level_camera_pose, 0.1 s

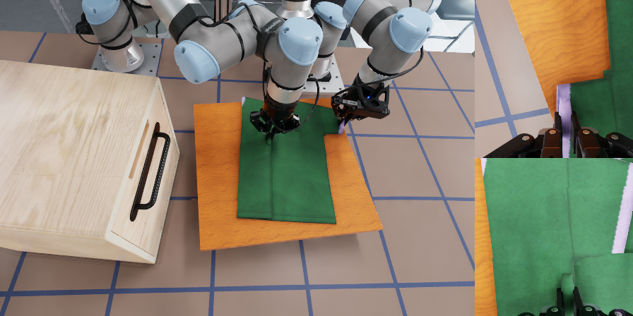R 129 577 396, -1 100 -1, 100 1 -5, 12. L 357 582 462, 1 100 2, -98 0 20, 12. Camera 713, 6 87 48, 100 -6 0
R532644349499600499600501495012 L589646365501600502402500520012

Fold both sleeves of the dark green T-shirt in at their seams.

R529631349500600499600500495000 L586634365504599510401503516000
